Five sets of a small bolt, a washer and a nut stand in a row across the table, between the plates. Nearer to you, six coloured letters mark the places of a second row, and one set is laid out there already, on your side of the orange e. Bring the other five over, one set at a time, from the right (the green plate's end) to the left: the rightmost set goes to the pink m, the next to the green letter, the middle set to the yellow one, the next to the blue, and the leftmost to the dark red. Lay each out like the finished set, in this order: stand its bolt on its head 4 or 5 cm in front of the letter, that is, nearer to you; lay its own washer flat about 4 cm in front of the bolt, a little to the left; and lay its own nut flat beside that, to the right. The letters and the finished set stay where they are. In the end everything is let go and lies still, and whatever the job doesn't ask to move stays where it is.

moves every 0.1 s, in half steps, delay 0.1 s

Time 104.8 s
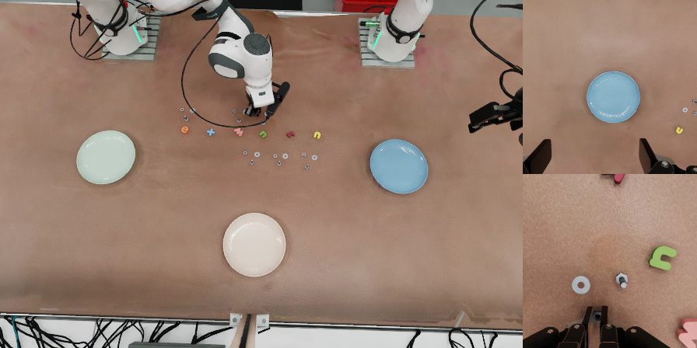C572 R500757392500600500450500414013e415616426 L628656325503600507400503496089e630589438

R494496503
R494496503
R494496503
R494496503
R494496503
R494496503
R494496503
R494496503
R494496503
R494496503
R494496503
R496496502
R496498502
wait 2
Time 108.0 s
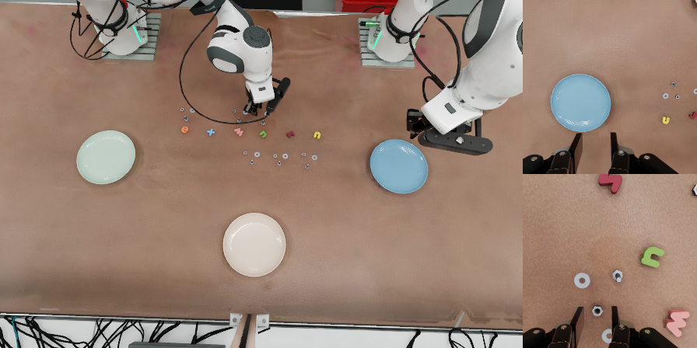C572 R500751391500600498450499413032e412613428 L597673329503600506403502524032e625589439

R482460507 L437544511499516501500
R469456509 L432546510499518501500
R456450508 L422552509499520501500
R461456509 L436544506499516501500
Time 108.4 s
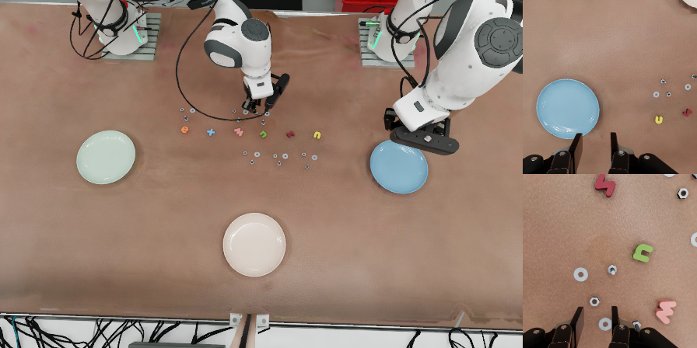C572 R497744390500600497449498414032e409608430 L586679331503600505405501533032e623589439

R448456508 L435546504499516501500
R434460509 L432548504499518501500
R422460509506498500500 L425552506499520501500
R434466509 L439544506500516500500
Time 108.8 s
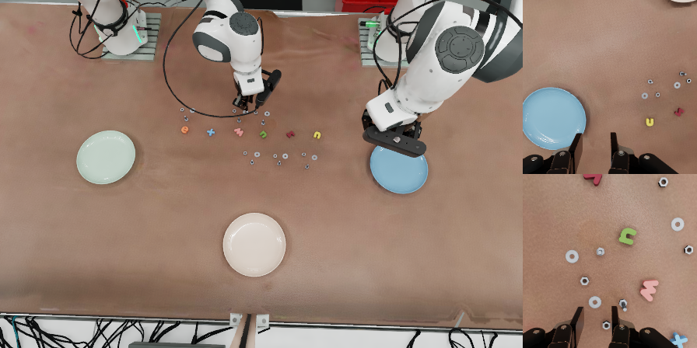C572 R490739390499600498449498414032e404604433 L577685333502600504408501539032e621590437

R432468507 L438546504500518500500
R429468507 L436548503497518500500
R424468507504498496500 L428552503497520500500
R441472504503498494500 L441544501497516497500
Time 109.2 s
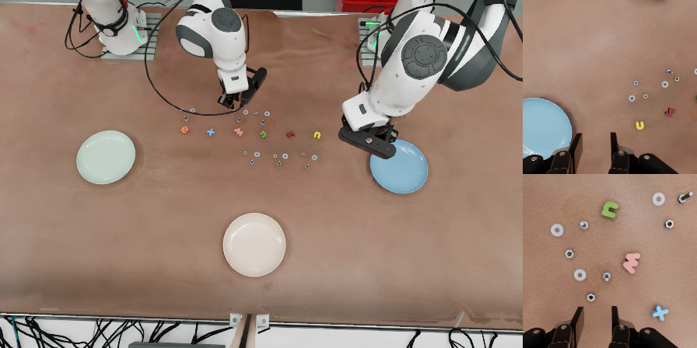C572 R476735389497600499450498414032e396598438 L565692335501600504412499547032e618592433

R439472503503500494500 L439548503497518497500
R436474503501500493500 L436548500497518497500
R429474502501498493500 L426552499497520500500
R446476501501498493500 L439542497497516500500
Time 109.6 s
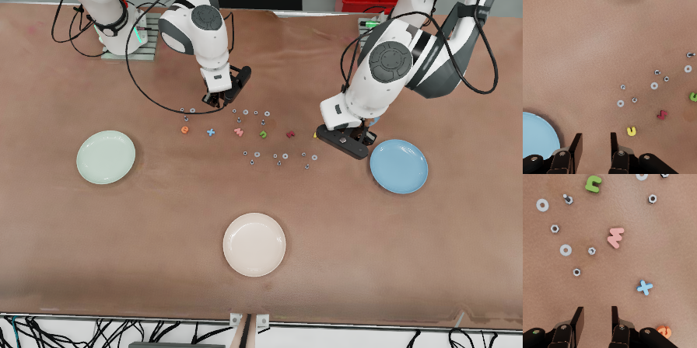C572 R466732389497600499449498414032e391594443 L556698337502600504416499554032e616594431

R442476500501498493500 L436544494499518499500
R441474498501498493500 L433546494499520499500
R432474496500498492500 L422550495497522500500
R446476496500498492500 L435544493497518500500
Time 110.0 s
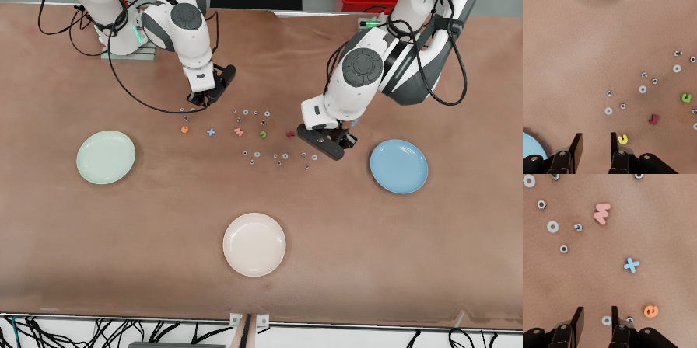C572 R454730388497600500450499414032e386590450 L546705339501600503421499561032e612596426

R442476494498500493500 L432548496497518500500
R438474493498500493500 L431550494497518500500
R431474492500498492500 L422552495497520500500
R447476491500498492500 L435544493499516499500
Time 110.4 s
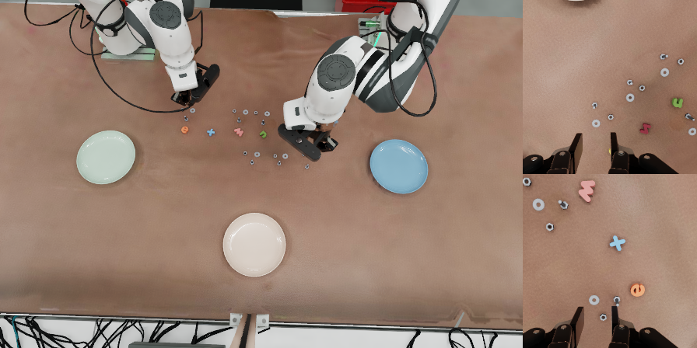C572 R444728388497600500449499414032e382588455 L537711340501600503426499567032e608600423

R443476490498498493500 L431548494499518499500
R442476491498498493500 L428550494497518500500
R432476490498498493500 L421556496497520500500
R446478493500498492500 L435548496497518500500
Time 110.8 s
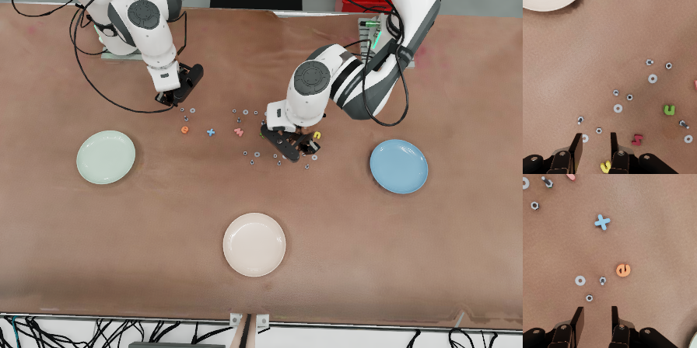C572 R433727386497600500450499414032e379587461 L527717341501600503431499573032e604604418

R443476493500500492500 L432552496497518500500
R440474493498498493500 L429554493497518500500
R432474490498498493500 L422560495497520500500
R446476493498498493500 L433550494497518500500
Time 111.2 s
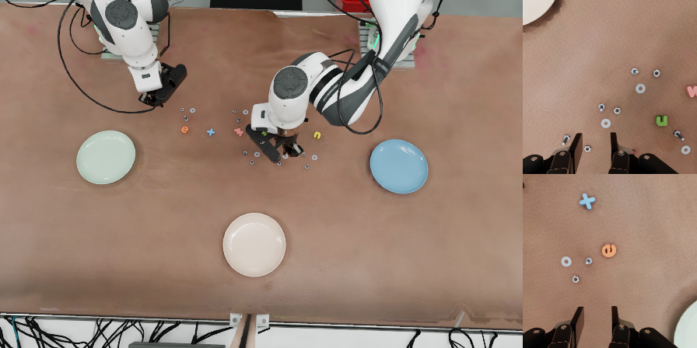C572 R420725385497600500449499414032e375586466 L517725343501600502438499579032e598610414

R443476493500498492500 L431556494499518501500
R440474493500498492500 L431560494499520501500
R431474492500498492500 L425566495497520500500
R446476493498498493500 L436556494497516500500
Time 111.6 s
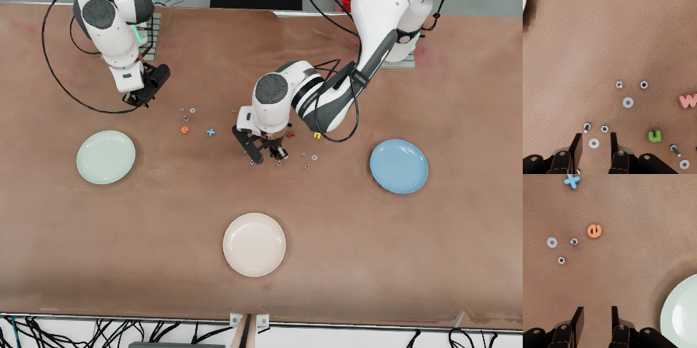C572 R410724384497600500449499414032e372586470 L509732344501600502445499583032e593616411

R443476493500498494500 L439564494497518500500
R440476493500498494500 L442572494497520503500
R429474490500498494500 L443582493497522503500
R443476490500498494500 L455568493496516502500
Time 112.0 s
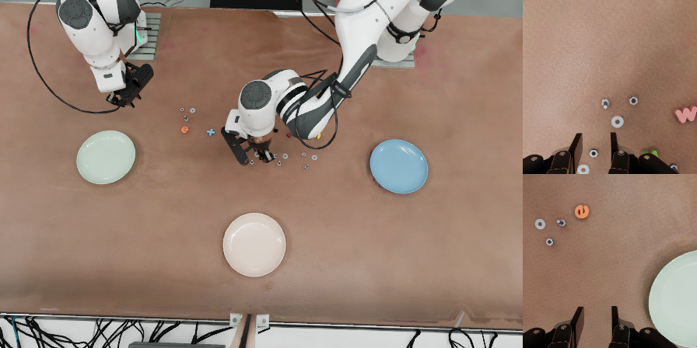C572 R398722383498600501449500414032e370586475 L500742345501600502453499588032e587624408

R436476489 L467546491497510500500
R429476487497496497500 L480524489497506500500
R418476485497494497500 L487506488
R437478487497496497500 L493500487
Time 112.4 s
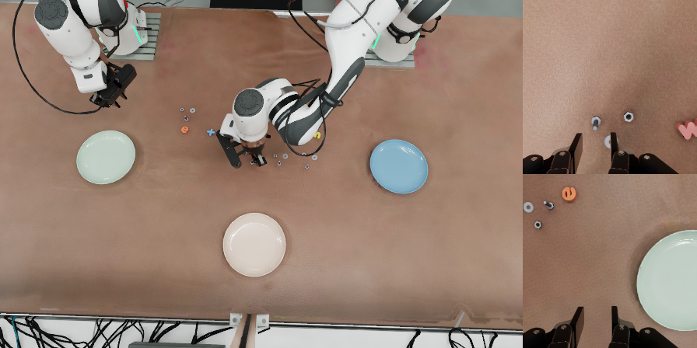C572 R387721382499600501448500414032e368586477 L497748345500600502456498590032e585629407

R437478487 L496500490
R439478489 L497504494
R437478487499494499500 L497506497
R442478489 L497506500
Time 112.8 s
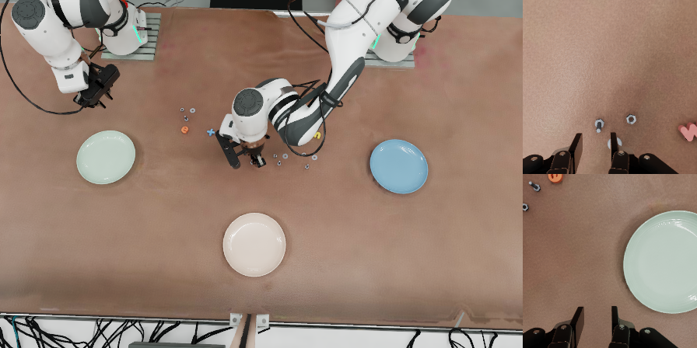C572 R378720382500600501448501415032e367587479 L497747344500600501456499590032e585630406

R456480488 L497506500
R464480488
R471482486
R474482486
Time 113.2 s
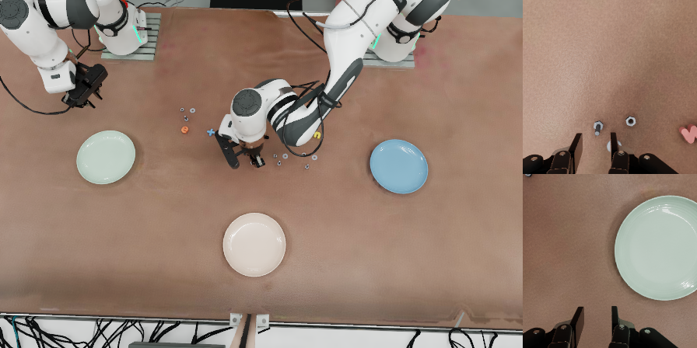C572 R370720382500600501448501414032e366587480 L496748344500600500457500590032e584631406

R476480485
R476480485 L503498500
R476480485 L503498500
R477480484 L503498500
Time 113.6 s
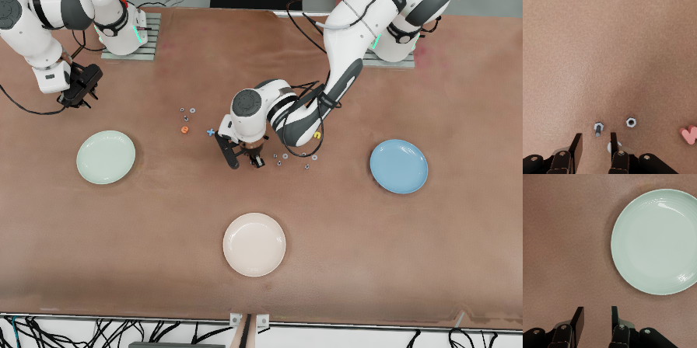C572 R367720381500600501448501414032e366587480 L496748344500600500457500590032e584631406

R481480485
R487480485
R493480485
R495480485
